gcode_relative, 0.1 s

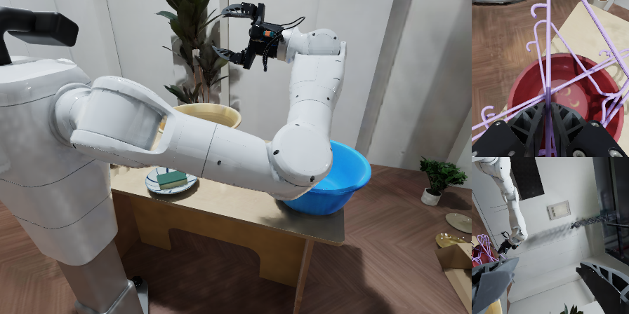R 379 -202 568, -2 99 14, 35 -12 93, 79. L 453 490 174, 34 24 -91, 59 -81 1, 6. Camera -286 -516 637, 79 33 -51, 38 -92 0

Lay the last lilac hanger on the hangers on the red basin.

T1 G91 G1 X0.0 Y0.0 Z0.0 A0.0 B0.0 C0.0 S78.7
T2 G91 G1 X0.1 Y-0.6 Z0.1 A0.0 B0.0 C0.0 S0.0
